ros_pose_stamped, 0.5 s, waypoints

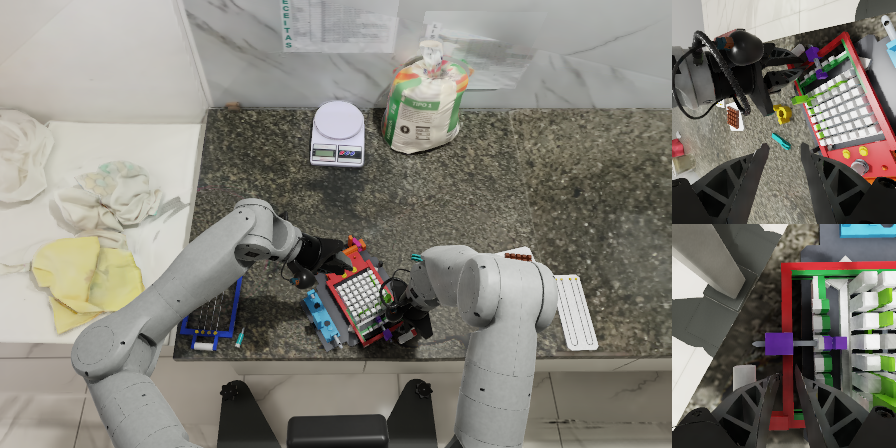R 366 -158 38, -13 24 -96, 88 47 0, 18. L 443 -36 211, -1 -71 -70, 0 70 -71, 31. Camera 8 12 1236, 47 -2 -88, -2 -100 2
right_pose: {position: {x: 0.3656, y: -0.1584, z: 0.0381}, orientation: {x: -0.510, y: -0.849, z: -0.068, w: 0.118}}
right_gripper: {position: 0.0176}
left_pose: {position: {x: 0.4429, y: -0.0360, z: 0.2111}, orientation: {x: -0.001, y: -0.923, z: 0.385, w: 0.004}}
left_gripper: {position: 0.0306}

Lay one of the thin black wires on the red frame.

right_pose: {position: {x: 0.3667, y: -0.2131, z: 0.0611}, orientation: {x: -0.606, y: -0.786, z: -0.049, w: 0.109}}
right_gripper: {position: 0.0252}
left_pose: {position: {x: 0.4428, y: -0.0361, z: 0.2110}, orientation: {x: -0.001, y: -0.923, z: 0.385, w: 0.004}}
left_gripper: {position: 0.0312}
